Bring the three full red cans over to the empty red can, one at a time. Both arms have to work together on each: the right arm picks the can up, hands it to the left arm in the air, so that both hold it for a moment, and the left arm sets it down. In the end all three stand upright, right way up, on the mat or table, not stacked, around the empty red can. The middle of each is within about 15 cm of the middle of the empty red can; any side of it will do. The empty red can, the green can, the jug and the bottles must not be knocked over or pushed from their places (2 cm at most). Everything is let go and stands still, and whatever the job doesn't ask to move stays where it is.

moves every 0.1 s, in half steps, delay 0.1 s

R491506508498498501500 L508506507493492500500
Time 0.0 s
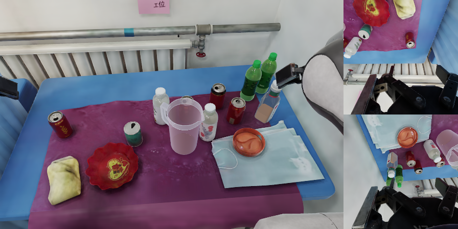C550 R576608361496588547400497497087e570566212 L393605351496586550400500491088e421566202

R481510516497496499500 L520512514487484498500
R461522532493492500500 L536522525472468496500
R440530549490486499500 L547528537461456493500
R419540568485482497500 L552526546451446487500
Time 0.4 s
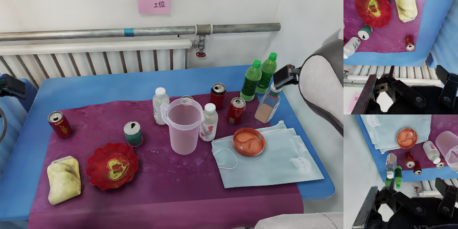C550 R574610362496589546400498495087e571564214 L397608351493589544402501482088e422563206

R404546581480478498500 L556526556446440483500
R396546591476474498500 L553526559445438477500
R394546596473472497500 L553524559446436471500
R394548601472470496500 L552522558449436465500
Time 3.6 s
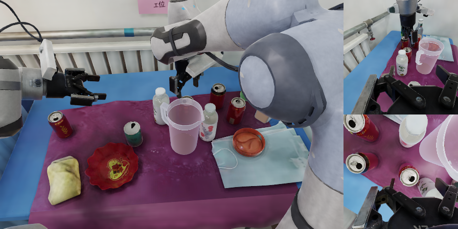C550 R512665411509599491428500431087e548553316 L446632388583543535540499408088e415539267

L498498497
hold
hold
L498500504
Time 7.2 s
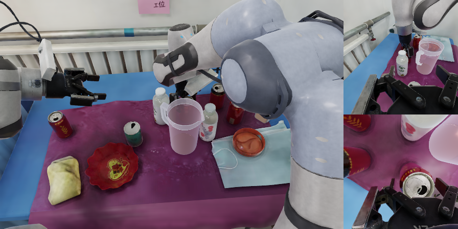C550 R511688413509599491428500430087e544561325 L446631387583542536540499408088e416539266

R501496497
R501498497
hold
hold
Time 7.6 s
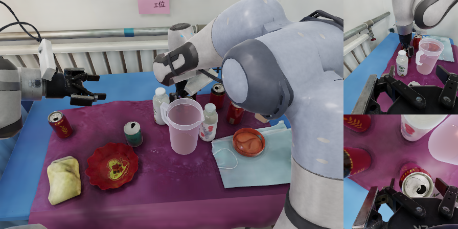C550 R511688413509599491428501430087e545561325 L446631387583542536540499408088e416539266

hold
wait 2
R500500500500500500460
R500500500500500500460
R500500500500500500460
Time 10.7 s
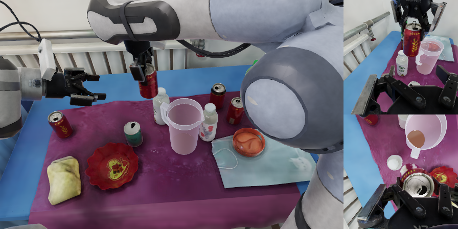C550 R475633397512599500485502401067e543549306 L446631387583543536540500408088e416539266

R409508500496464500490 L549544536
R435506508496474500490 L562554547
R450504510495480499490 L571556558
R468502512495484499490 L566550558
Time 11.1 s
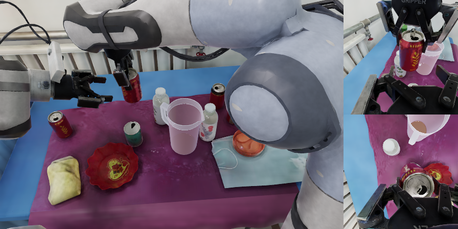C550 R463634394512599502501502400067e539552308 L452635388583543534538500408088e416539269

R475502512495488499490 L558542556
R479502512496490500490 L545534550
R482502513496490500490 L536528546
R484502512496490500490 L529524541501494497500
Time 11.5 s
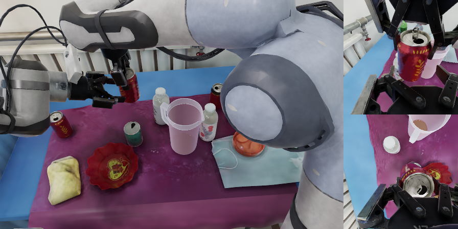C550 R462633394512599502503502400067e538553309 L460640392584543534538499407088e415539275

R484504512496490500490 L527520538501494497500
R483502510496494500490 L519518533501494497500
R483500510 L515516530502494499500
R487494510 L512514528502494499500
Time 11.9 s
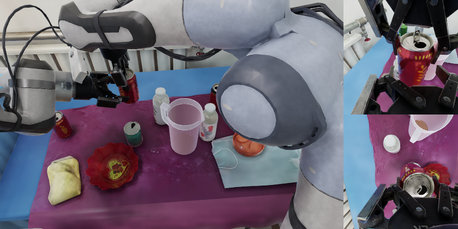C550 R461635394513599501506500400067e537554310 L462641393584543533538499407088e415540278

R494492506 L512514528502494499500
R499492503 L512514528502494499500
R503494498 L512514528501494497500
R504498495 L511514523
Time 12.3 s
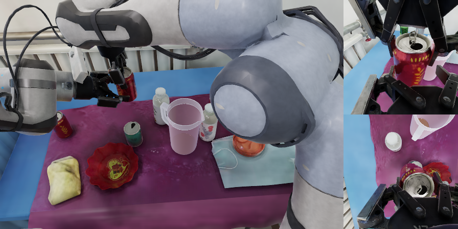C550 R459634396512599501507500400067e535555312 L462641394583543535539500408088e415540278

R503500494 L507510517
R503500494 L503506510
R503500494
R503500494 L499496498
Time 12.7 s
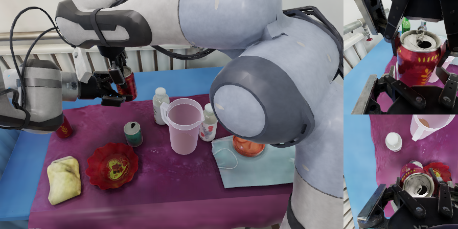C550 R459634396513599501507500400067e535555312 L464643397583542536540499408088e415541282

R503500494 L498494497
R503500494 L497494495
R503500494 L499494494
R503498494 L499496494
R502498496 L499496494
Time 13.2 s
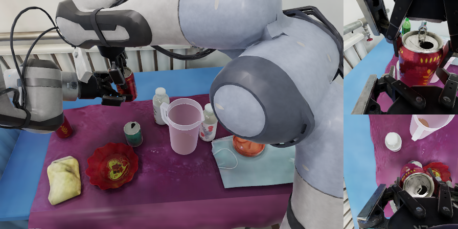C550 R459634396512599500507499400067e535555312 L464643397583542536540499408088e415541282

R502496496 L499496494
R503496498 L499496494
L499496494
L499498494
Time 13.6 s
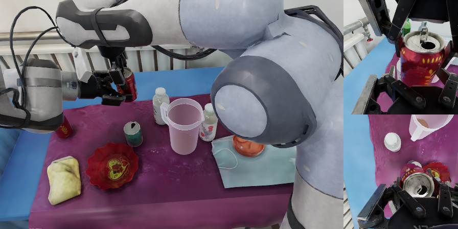C550 R460634395512599500506499400067e535555312 L464643397583542536540499408088e415541282

L499500494
L499502494
R497502502 L498502497
R497502502
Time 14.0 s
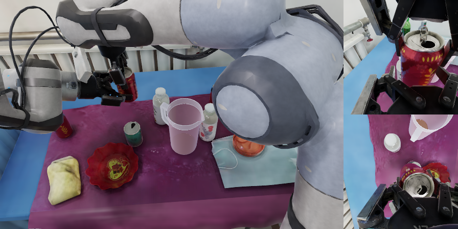C550 R460634395513599500506499400067e536555311 L463643397583542536540499408088e415541281

R497502502
R497502502
hold
hold
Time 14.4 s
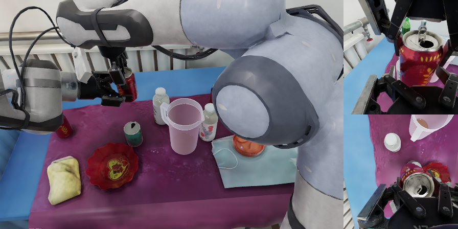C550 R460634395512599500506500400067e536555311 L463643396583542536540499408088e415541281

L498498501500500500460
L498498501500500500460
L498498501500500500460
L500500500500500500460
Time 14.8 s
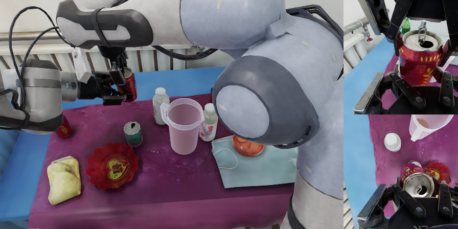C550 R460634395512599500507500400067e536555311 L463643396583542536540499408069e415541281

L500500500500500500460
L498500501500500500460
L500500500500500500460
hold
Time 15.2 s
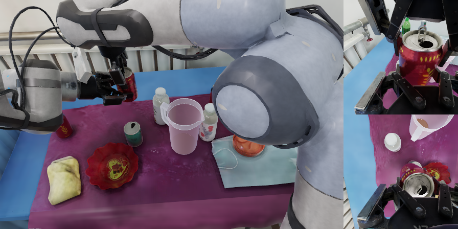C550 R460634395512599501507500400067e536555311 L463643396583542536540499408066e415541281

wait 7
R498500501500500500521
R498500501500500500521
R498500501500500500521
R498500501500500500517
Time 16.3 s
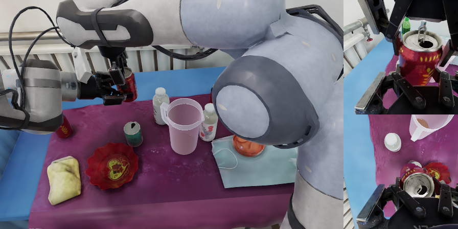C550 R460634395512599500507500400076e536555311 L463643396583542536540499408066e415541281

R498500501500500500505
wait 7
R517488509
R534476515
R578470526 L480504493
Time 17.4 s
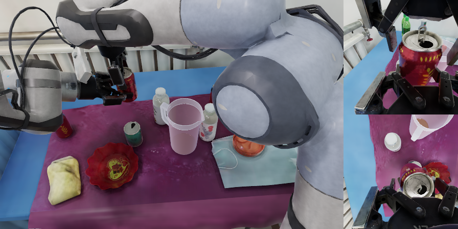C550 R460633395512599501506500400087e536554311 L463643396583542536540499408066e415541281

R620464532 L460508484
R657488527 L423536471500494500490
R682514519501498502500 L395564455500490500490
R690540505500498504500 L377592444500476500490
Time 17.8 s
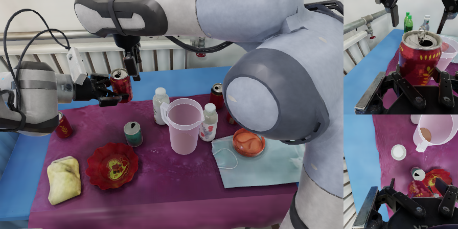C550 R473631403512599500506500400087e541552311 L457645396582543539543499410066e414541281

R691558495501498506500 L372606443502462499490
R689564487500498507500 L377616447502452496490
R685564485500498507500 L379626450502446499490
R681562485501498509500 L382634456500454500490
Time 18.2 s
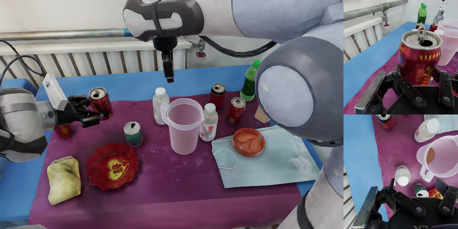C550 R500639407509600500506499400087e550547306 L437660389572542555561500421066e410541282

R678562487501498509500 L381638458498464501490
R674562489502498508500 L390636467500480500490
R671562488502498508500 L400630475501490497490
R668562490502498508500 L425612486
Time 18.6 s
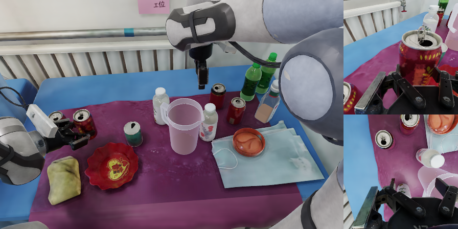C550 R526650410505600499506499400087e557545303 L420678381560544567575500434066e404544290

R663562490501496509500 L444598496
R647558491502496508500 L468578500502506496490
R632554492501498506500 L482562501502508496490
R597548492 L493546500503508498490
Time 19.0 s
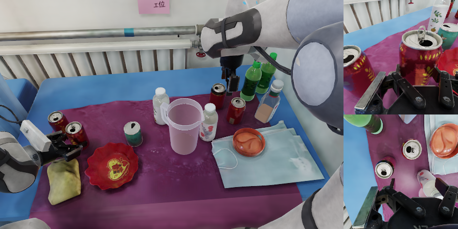C550 R551660411502600500506499400087e562545304 L410691379557544569577499437066e395550301

R569544495 L499536498503508498490
R542538496 L502524496503508498490
R526534497 L502516496502508496490
R516524495 L502510496502506496490
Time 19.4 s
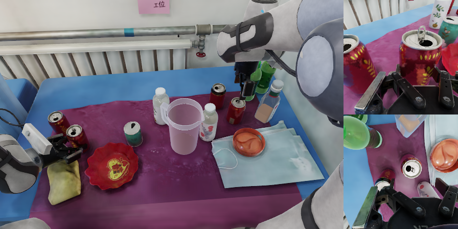C550 R562665411501600500505500400087e564545306 L409696380558544569577500436066e393554306

R510516494 L502508496502506496490
R508510493 L504508495502506496490
R508506493 L504508495502508496490
R508506493 L504508495502506499490
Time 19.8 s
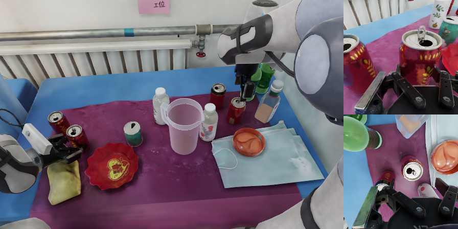C550 R563667411501600500506500400087e564546307 L409696380558543569576499435066e393554306

R505504493 L501508497
R501500495 L502506499
R498498497 L502504499
R496496498 L501504497
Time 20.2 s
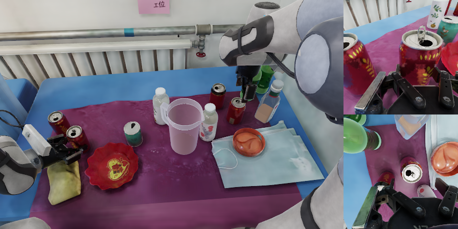C550 R564668411500600500506500400087e564546307 L409696379560542568575499434066e391555307

R497496499 L501504497
R496496498 L501504497
R496496498 L501504497
R496496498 L501504497
R496496498 L501504497
R499496498 L501504497
R499496498 L501504497
R501496497 L501504497
R501496497 L501504497
L501504497
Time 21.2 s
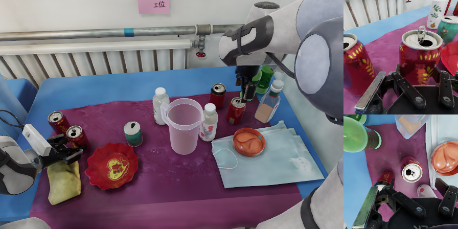C550 R563668411500600500507500400087e564546307 L409696379560542568575500434066e391555307

L501504497
L501504497
L501504497
L501504497
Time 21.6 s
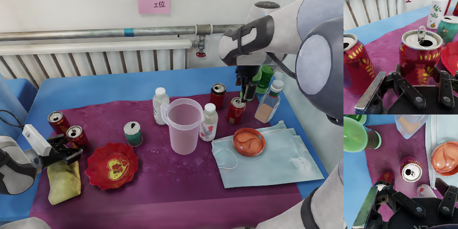C550 R563667411500600500507500400087e564546306 L409696379560542568575500434066e391555307

L501504497
L501504497
R502512499 L501504497498500501522
R502522499 L501504497498500501522
R502544499 L501504497498500501522
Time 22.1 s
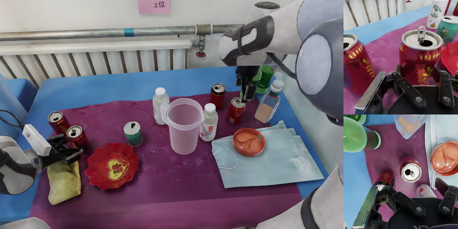C550 R563668410500600500507500400087e564546306 L409697379560542568575500434070e391555307

R503564501 L503498501499500498516
R503578505 L493478495
R502588511 L480464486
R502586515 L463436468
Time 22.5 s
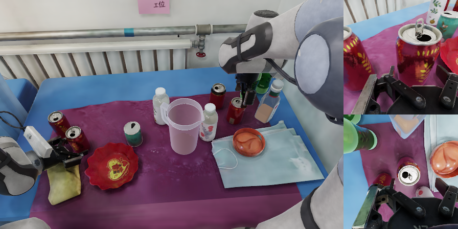C550 R564674408500600500506500400087e564546307 L409699377560545566574499433088e391555307

R501578518 L448406451505498497500
R501564518 L455358459506496494500
R499554519 L471320470506494494500
R498542517 L490314483506494494500
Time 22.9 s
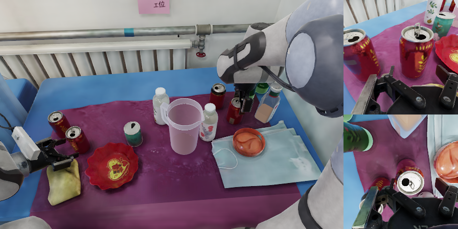C550 R564682408500600500506500400087e564549312 L402692372561546565573500432088e392551300

R498536517 L503324485506494494500
R498530517 L503366482504494495500
R498526517 L502404480
R497522515 L500442484
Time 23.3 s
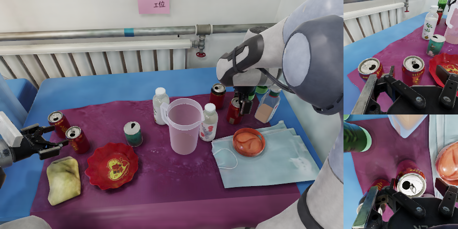C550 R564685408500600500506500400087e564550314 L402671372561543567574500433088e401542282

R497522515 L497466488
R497522515 L496478493
R499520514 L494480494
R499514514 L494480494
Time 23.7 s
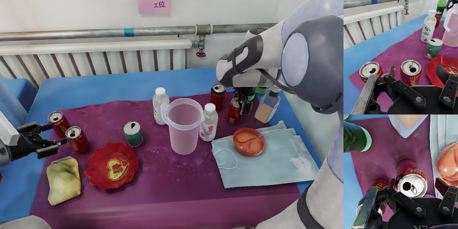C550 R564686408500600500506500400087e564550315 L402668371561543567574500433088e404540276

R498508513 L494480494
R499500510 L495480496
R498496504 L496480498
R499494498 L501484497
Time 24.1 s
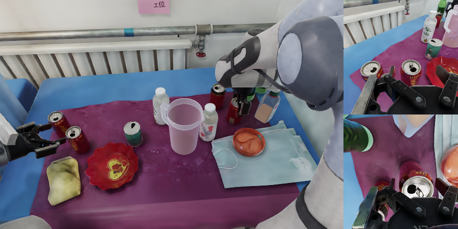C550 R564688411500600500506500400087e563552317 L402667371560543568575499434088e404540275

R501496495 L502490496
R503496494 L503496498
R503496494
R500496493
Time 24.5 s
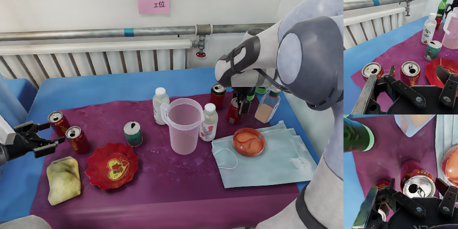C550 R564688411500600500506500400087e563552317 L402665370560542568575499434088e406539273

R500496493 L499504503
R499496494 L499504503
R499496494 L499504503
R499496494 L499504503
R500496496 L499504503
R500496496 L499504503
R501496497 L499504503
R501496497 L498504504
R501496497 L498504504
R501496497 L498504504
R501498497 L498502504
